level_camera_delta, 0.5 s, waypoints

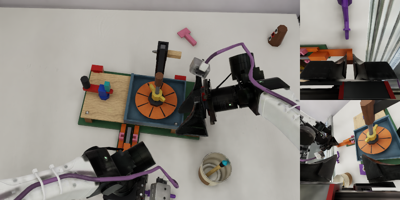R 111 725 308, -93 37 -3, 17 51 84, 90. L -43 832 146, 26 97 -2, -12 1 -99, 18. Camera 863, 4 90 44, 100 -4 0

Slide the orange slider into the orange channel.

R500500500500500500501 L502498519500500501482
